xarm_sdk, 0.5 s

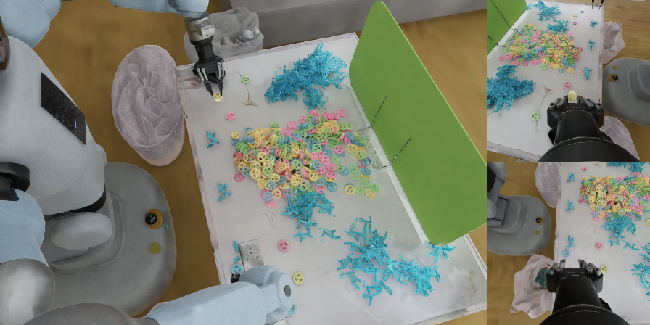R 395 -308 67, -1 30 -95, 100 2 -1, 41. L 429 258 62, 9 -45 -89, -98 -21 0, 27. Camera 344 -481 1005, 11 45 -89, 97 -23 0
right.set_servo_cartesian([395.0, -308.5, 66.8, -179.6, -17.5, 91.0])
right.set_gripper_position(338)
left.set_servo_cartesian([428.9, 258.3, 61.7, 179.8, -27.5, -77.7])
left.set_gripper_position(221)

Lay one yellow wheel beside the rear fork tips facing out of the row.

right.set_servo_cartesian([441.4, -360.2, 68.5, -179.9, -17.2, 90.6])
right.set_gripper_position(381)
left.set_servo_cartesian([390.7, 212.5, 67.1, 180.2, -27.5, -83.7])
left.set_gripper_position(135)
